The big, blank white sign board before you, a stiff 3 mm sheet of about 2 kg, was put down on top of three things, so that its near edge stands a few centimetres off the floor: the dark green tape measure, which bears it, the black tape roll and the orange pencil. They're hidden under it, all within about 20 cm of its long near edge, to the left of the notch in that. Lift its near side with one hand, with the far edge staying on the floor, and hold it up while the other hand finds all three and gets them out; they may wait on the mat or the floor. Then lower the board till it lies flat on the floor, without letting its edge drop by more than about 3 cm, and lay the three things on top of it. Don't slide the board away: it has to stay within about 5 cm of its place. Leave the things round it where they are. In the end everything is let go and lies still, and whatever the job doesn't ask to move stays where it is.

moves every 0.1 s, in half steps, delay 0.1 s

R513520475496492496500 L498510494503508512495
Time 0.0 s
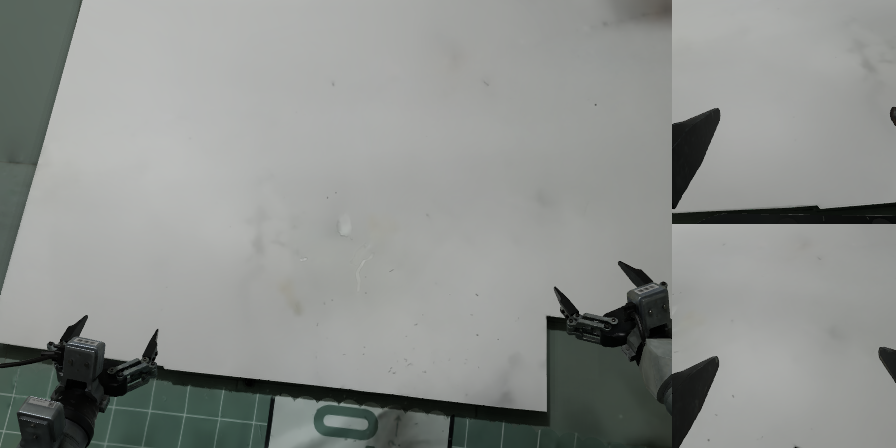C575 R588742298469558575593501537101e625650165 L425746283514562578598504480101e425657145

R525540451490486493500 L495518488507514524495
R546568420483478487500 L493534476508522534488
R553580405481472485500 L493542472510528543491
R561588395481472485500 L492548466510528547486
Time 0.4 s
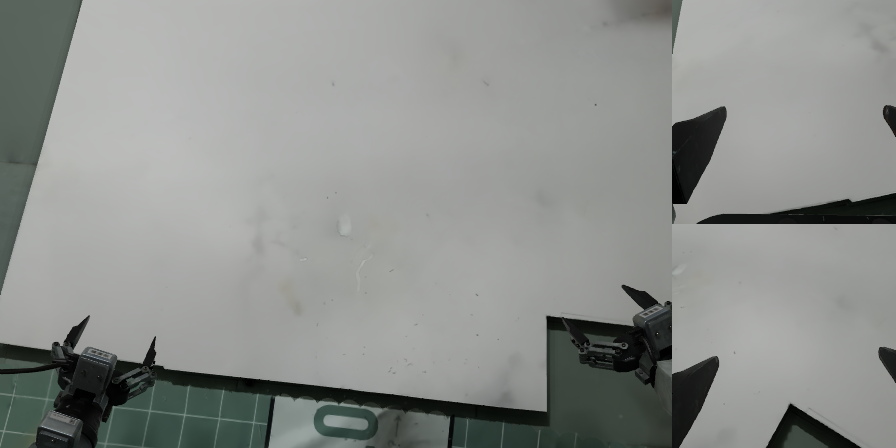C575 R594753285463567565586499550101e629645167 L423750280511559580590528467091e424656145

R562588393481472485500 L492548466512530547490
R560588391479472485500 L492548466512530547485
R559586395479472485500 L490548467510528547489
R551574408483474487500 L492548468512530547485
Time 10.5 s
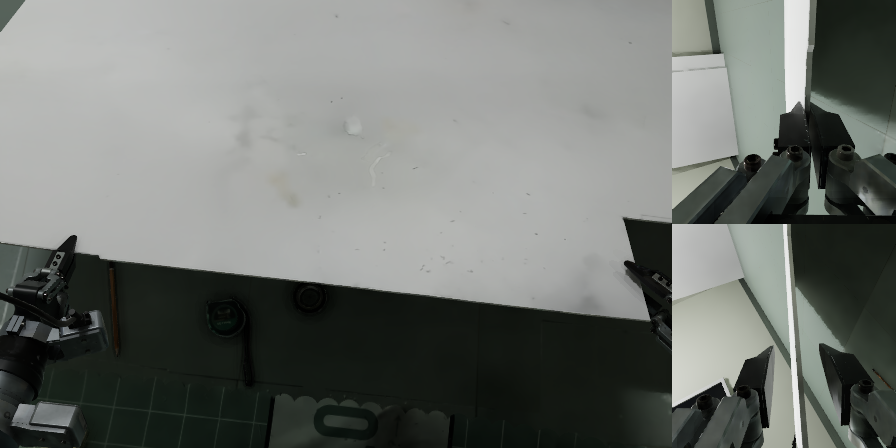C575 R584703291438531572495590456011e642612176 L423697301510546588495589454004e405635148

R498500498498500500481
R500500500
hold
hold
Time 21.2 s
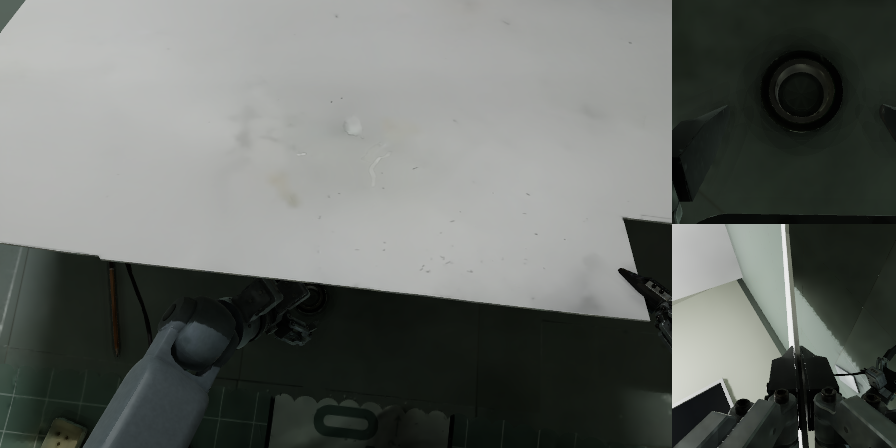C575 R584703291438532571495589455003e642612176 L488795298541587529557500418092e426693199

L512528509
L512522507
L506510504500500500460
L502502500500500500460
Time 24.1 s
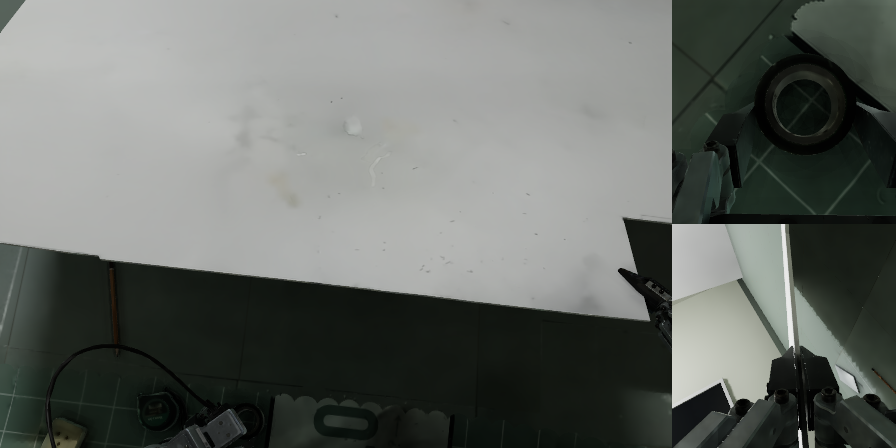C575 R584703290438532571495589455003e642612176 L463798247541587528557500418058e412668164

L498510498
hold
hold
hold
L500500500500500500530
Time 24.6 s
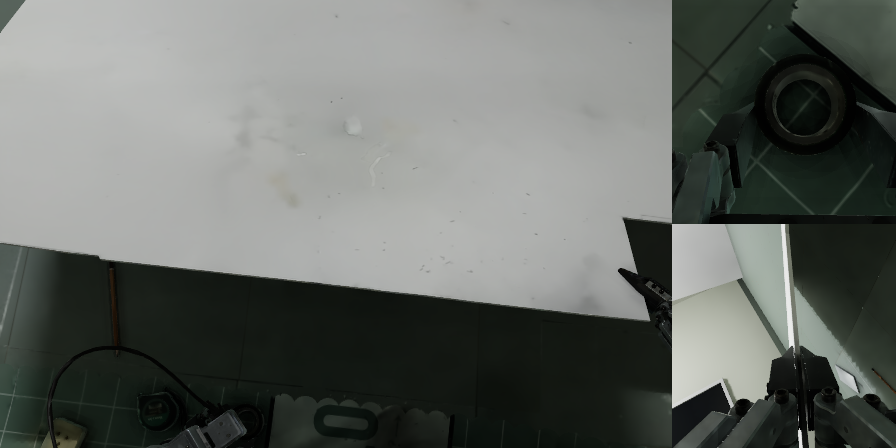C575 R584703290438532571495589455003e642612176 L463799247541587528557500418058e412669165

L500498500500500500530
L494470498500500500527
L488444493500500500510
L466428506502490500500
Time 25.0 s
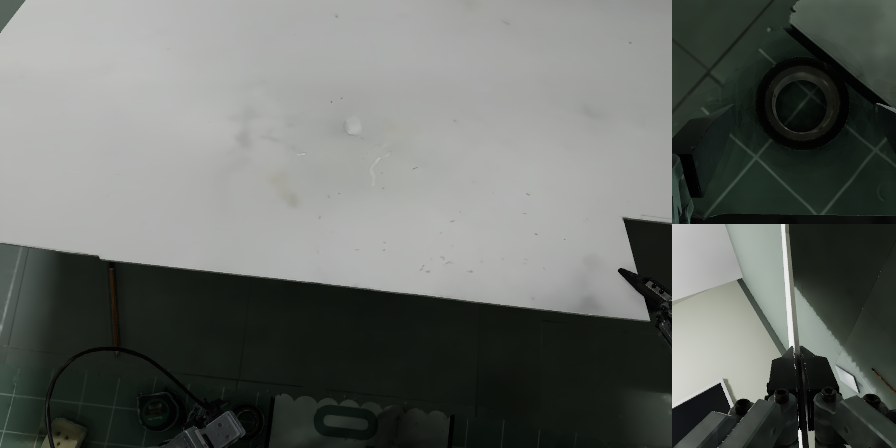C575 R584703290438532571495589455003e642612176 L461792246540587529559499419087e410665162

L451424518502480498500
L422454544504464500488
L405484565504450500488
L396500569504444500483
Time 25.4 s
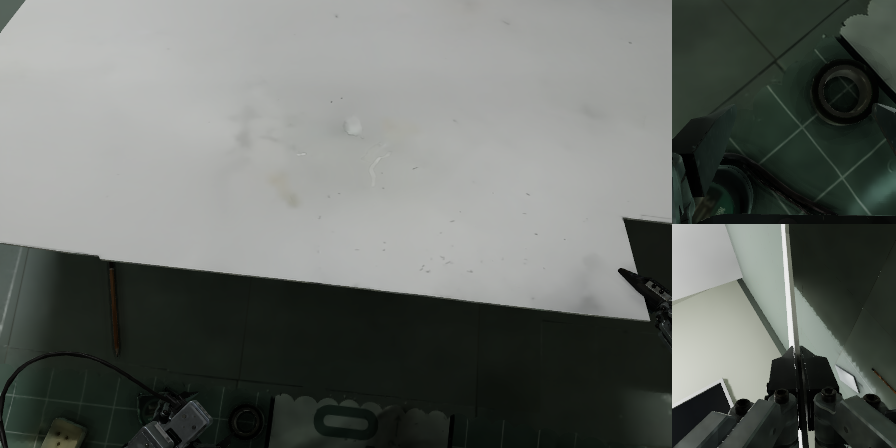C575 R584703290438532571495589455003e642612176 L448784255533586539576500435078e411661158

L392504569504442500489
L392504573504442500485
L392504575502444500489
L394502573504446498485
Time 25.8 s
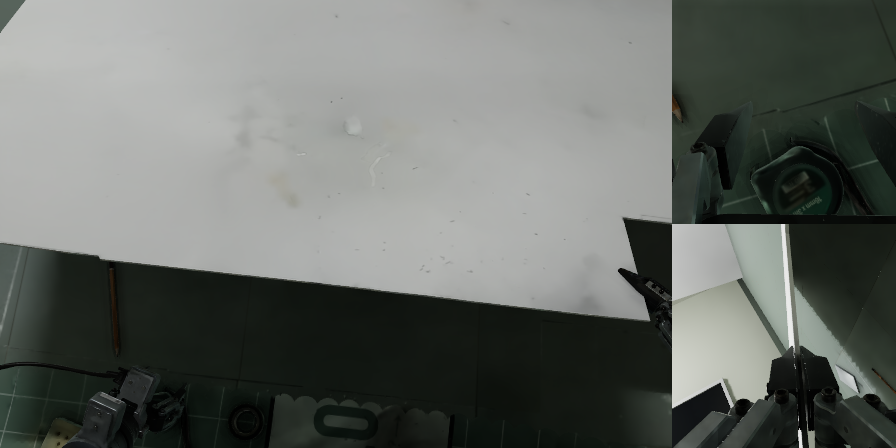C575 R584703290438532571495589455003e642612176 L427785269515585551596500472060e421669157

L398502571504446498490
L415504556502454500489
L431500551504462500493
L448500535502472498493
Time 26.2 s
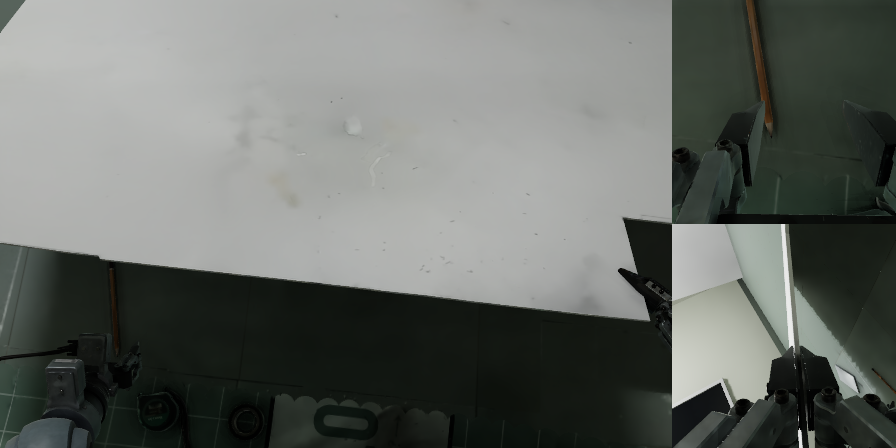C575 R584703290438532571495589455003e642612176 L409786281497583555600500505047e430679161

L461502526502480498500e505518522
L475500515500490500500e495506512
L492502504
hold
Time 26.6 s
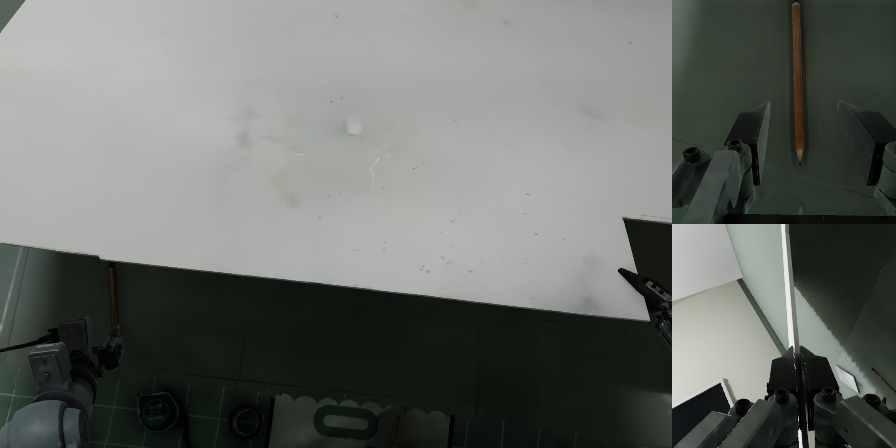C575 R584703290438532571495589455003e642612176 L404786285493583555599499514043e432683165

hold
hold
L497518512
L497536528500498500500
L496546536
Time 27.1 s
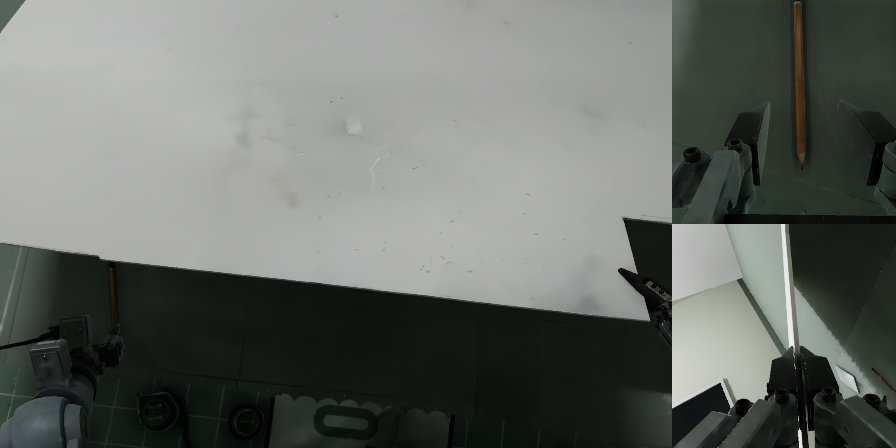C575 R584703290438532571495589455003e642612176 L404789287492583555599500514043e432685168

L498552536
L497546528
L499538522
L499528514
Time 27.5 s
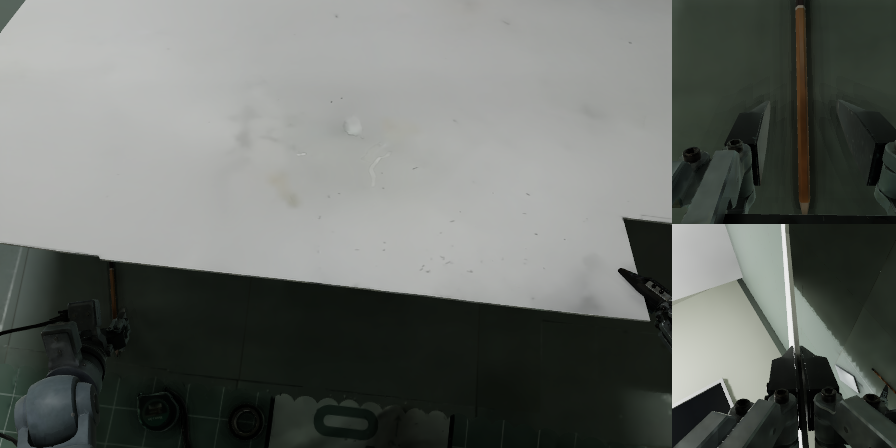C575 R584703290438532571495589455003e642612176 L403798294492583555599500515043e432689176

L501522512e491504520
L502512506500500500460e490500509
L498502500500500500460
L498500496500500500469
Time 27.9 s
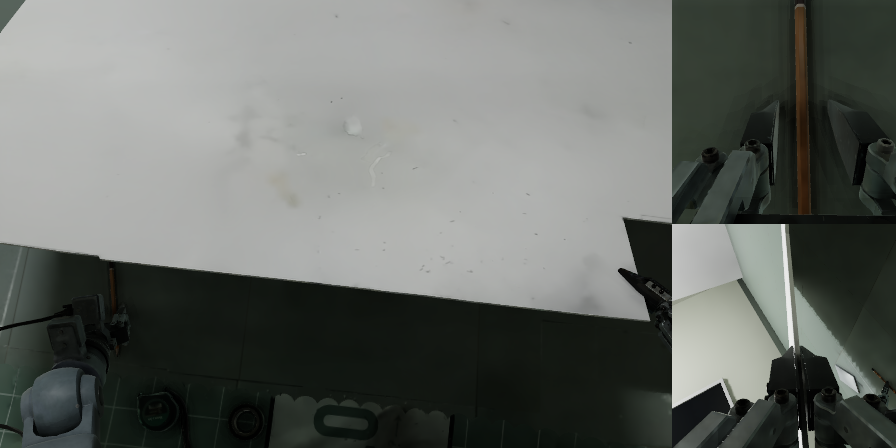C575 R584703290438532571495589455003e642612176 L403800295492583555599500515012e431690179

L498500498500500500489
L500500500500500500494
L500500500500500500494
L500472498500500500494
L500444498
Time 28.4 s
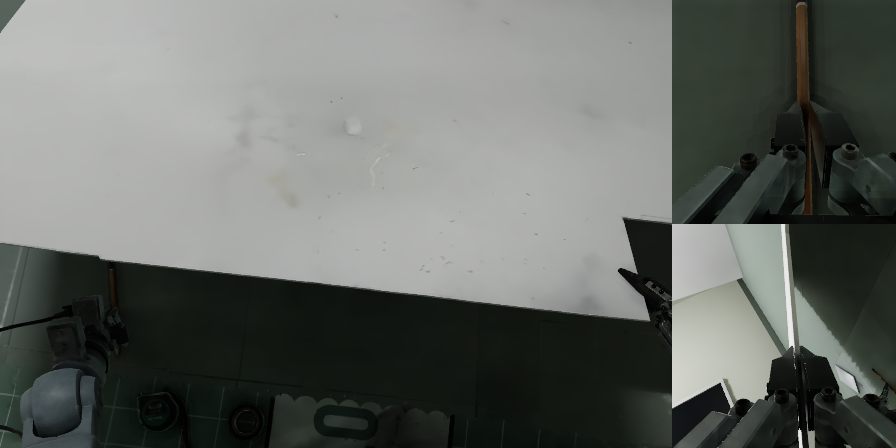C575 R584703290438532571495589455003e642612176 L403799294492584554599499515007e430689177

L495420484
L494412466
L492440425
L491462403e488434415
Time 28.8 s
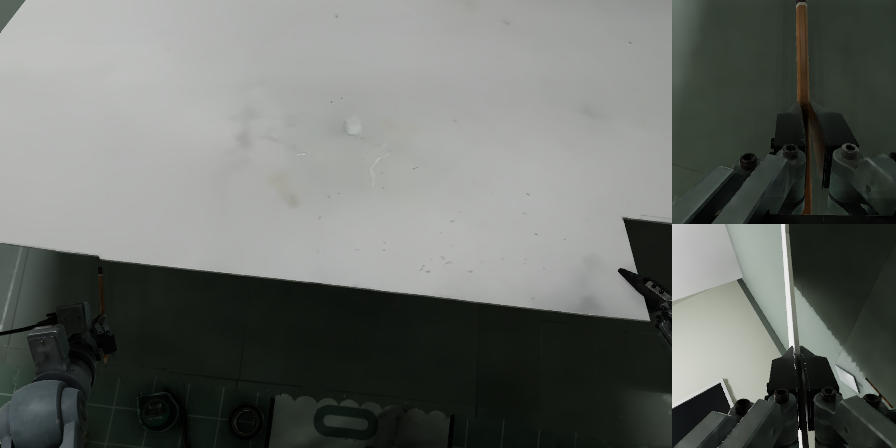C575 R584703290438532571495589455003e642612176 L402784287492583555599500515007e429681166

L492484381e492426415
L488490379
L490494379
L490494383
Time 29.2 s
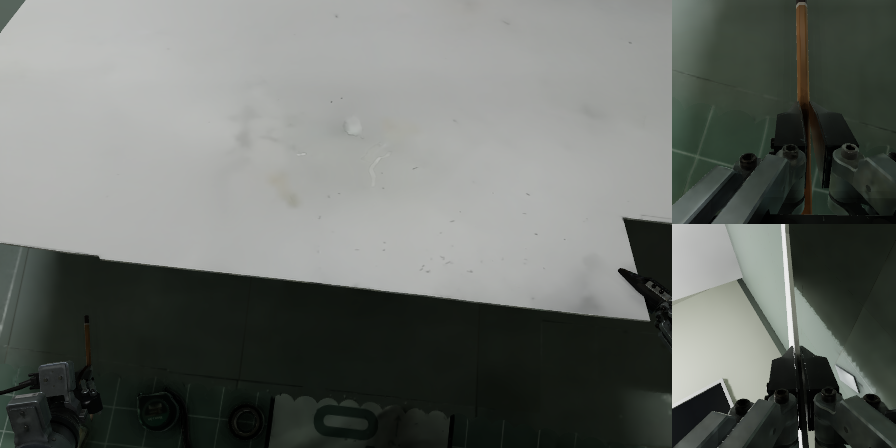C575 R584703290438532571495589455003e642612176 L400782260492583555599500514007e430667150

L491494401
L492496417
L493496442
L494498454
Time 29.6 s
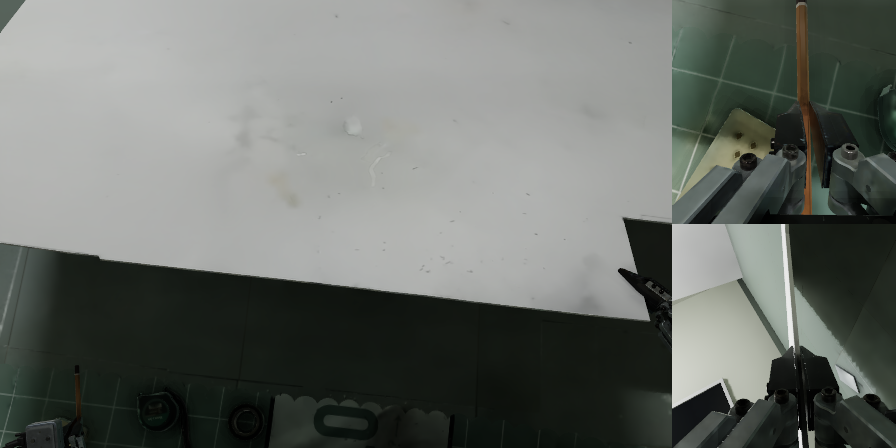C575 R584703290438532571495589455003e642612176 L399781246492583555599500514007e431659143

L497498476
L499500490
hold
hold
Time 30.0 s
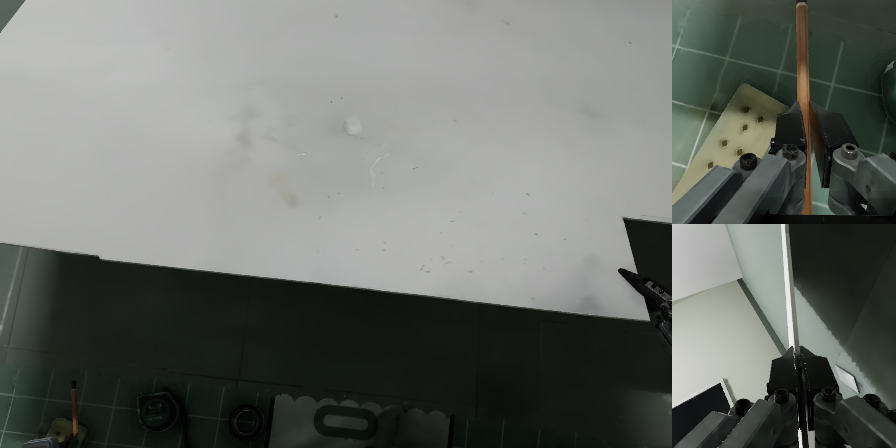C575 R584703290438532571495589455003e642613176 L398781243492583555599500514007e432657141

R500518492504498496497
R499534484506496492497
R499560472507496488497
R500574468507496484497
R500592464509494480496e515536529
